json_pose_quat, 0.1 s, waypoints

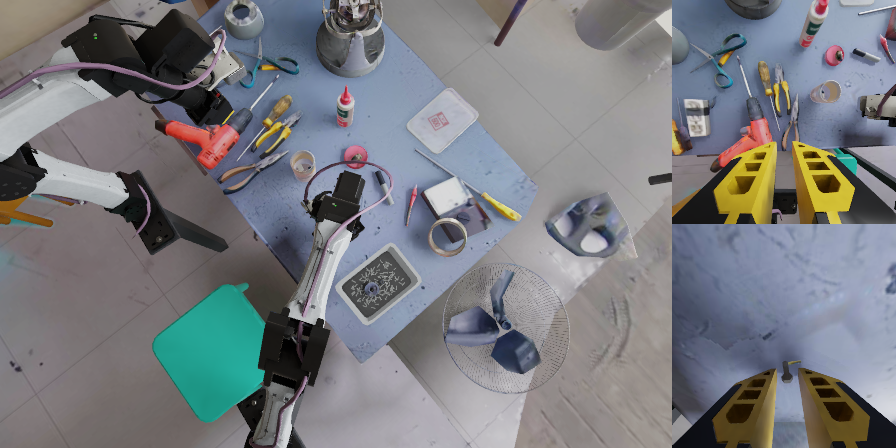R 364 -16 12, 0 -1 -100, 100 7 0, 21. L 298 296 233, 37 -3 -93, 11 -99 8, 15. Camera 279 -132 903, 11 16 -98, 83 -56 0
{"right": {"position": [0.364, -0.016, 0.012], "rotation": [0.002, 0.681, 0.732, -0.002], "gripper": 0.021}, "left": {"position": [0.298, 0.296, 0.233], "rotation": [0.029, 0.980, 0.062, 0.188], "gripper": 0.015}}

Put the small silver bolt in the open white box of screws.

{"right": {"position": [0.360, -0.018, -0.004], "rotation": [0.000, 0.681, 0.732, -0.016], "gripper": 0.016}, "left": {"rotation": [0.029, 0.980, 0.061, 0.187]}}
